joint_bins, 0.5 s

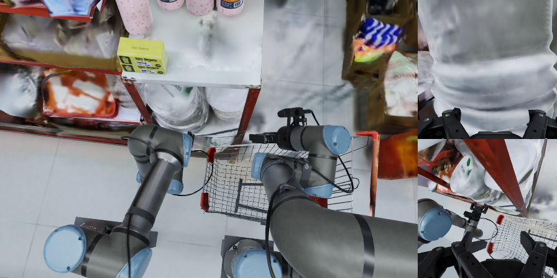R joints -93 -101 -140 -16 124 -15, 419 -254 -117, 24 54 -81, 33 -83 -45, 88. L joints -100 -204 -80 97 103 -2, 547 78 -479, 99 5 -9, 5 -100 0, 88. Camera 88 -114 893, 28 3 -96, 12 -99 0

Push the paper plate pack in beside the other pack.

128 128 128 128 128 128 255 128 128 129 127 128 128 255
